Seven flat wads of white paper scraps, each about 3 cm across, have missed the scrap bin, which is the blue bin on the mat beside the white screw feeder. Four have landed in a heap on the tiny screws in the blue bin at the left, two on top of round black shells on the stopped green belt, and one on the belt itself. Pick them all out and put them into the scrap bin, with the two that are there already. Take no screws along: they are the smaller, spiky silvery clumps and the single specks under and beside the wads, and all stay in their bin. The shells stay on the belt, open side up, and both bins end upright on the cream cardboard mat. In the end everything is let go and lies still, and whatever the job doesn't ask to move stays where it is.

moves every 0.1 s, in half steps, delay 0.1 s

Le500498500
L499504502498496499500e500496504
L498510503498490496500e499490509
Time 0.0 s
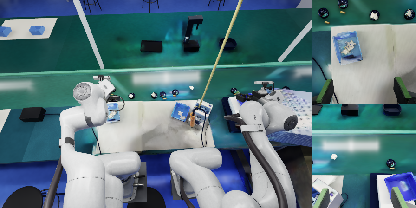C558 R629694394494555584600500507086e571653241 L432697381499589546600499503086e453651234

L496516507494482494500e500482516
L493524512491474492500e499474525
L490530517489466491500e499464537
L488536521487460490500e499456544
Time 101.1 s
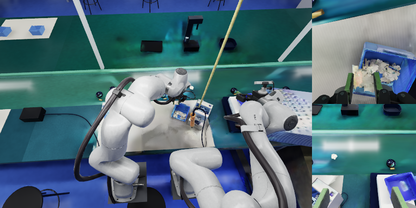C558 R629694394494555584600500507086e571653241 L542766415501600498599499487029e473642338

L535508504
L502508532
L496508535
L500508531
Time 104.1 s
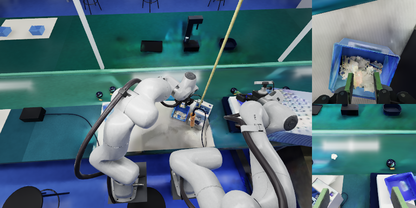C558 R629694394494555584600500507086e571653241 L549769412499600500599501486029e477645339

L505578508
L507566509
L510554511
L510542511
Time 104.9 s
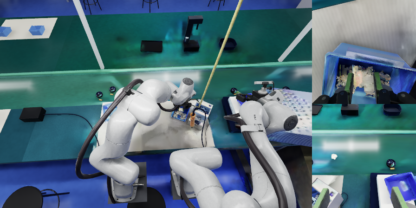C558 R629694394494555584600500507086e571653241 L548781412499600499599500486032e479649344

L513512510503500499508
L513512510
L512512512
L510512511
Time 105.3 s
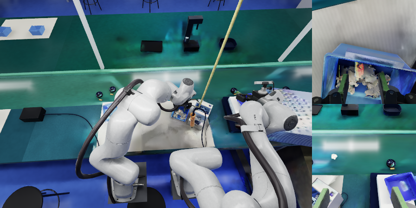C558 R629694394494555584600500507086e571653241 L549782412500600499599500486044e479650344

L508510510
L506506506
L504502505
hold
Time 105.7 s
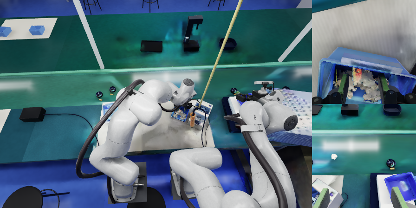C558 R629694394494555584600500507086e571653241 L550783413500600500599500486044e480651344

L495468497
L490438489
L488404488498486499500
L487378483497472501500
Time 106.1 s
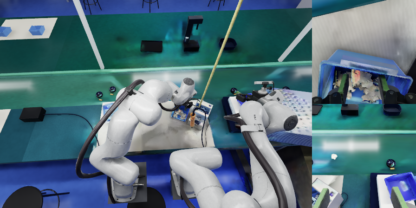C558 R629694394494555584600500507086e571653241 L550781414500600501599500487044e480650344

L486400477496474500500
L488432474495484501500
L490468471493492500500
L489492468491496499500
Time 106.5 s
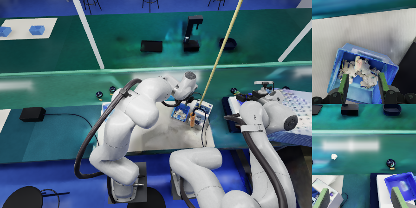C558 R629694394494555584600500507086e571653241 L550767416500600504600500497044e477645339

L491500469491498499500
L490498471491498499500
L491494476494498499500
L493492484
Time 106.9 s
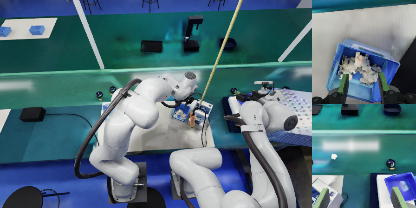C558 R629694394494555584600500507086e571653241 L550768413500600501600500499044e477644338

L493490491
L493492496
L496496500
hold
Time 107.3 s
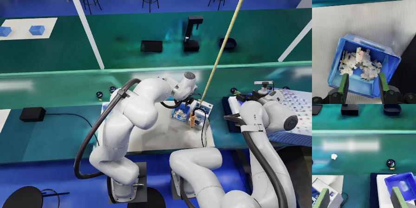C558 R629694394494555584600500507086e571653241 L549767412500600500600500500044e476643337

hold
L503504502
L503502502
L503502502
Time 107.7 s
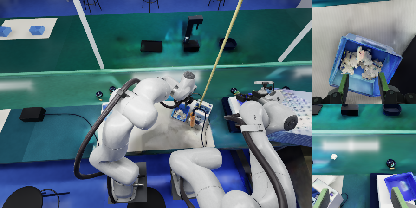C558 R629694394494555584600500507086e571653241 L548766412500600500600500499044e476643337

L502502504
L502502504
L502502504
L502502504
L502502504
L502502504
L502502504
L502502504
L502502504
L500502507500496500500e502504504
L488502521500486500500e499506509
L471502541500468500500e495508513
L449504562502446501500e490510520
L428504581501426503500e485512526
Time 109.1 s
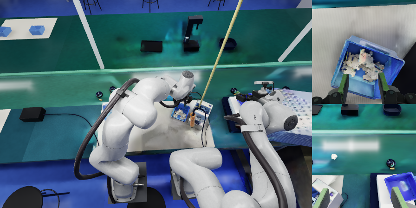C558 R629694394494555584600500507086e571653241 L546767414501600499600499506044e475643338

L411506594499412502500e481516531
L400506601499400502500e477518535
L387506603499392502500e476520537
L379504600499388502500e474520536
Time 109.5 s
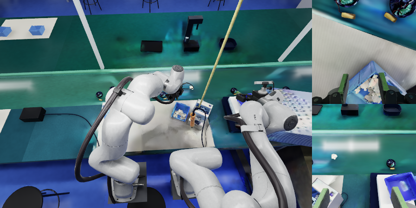C558 R629694394494555584600500507086e571653241 L531767428501600500588499547044e471645342

L375504595499386502500e472520535
L377504589498388503500e473520533
L382504581496394502500e474520531
L393502569498404503500e476520528
